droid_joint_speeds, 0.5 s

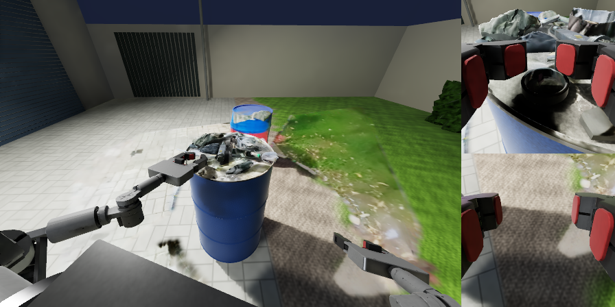R joints 104 -89 71 90 -12 -58 -158, 705 -415 657, 75 -2 -67, 0 -100 2, 106. L joints -89 -47 126 -116 43 40 -81, 802 440 917, 97 -6 -21, -8 -100 -5, 12. Torso joints 478. Base. Head 18 33. Camera 127 16 1430, 80 26 -54, 31 -95 0

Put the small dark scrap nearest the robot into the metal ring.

[0.00, 0.00, 0.00, 0.00, 0.00, 0.00, 0.00, 0.00, -0.09, 0.11, 0.05, -0.14, -0.17, 0.13, 0.06, 0.00, 0.000, 0.000, 0.000, 0.000, 0.00, 0.00]
